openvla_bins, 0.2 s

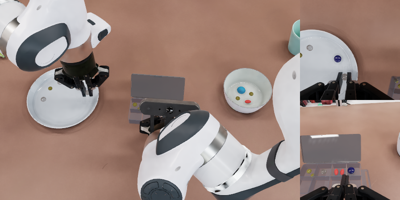R 46 41 937, 9 -36 93, 100 7 -7, 1. L -160 -24 961, 2 51 86, 100 -6 1, 12. Camera 854, -2 -52 -86

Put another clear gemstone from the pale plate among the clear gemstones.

128 128 128 128 128 128 1 168 130 113 129 134 138 1
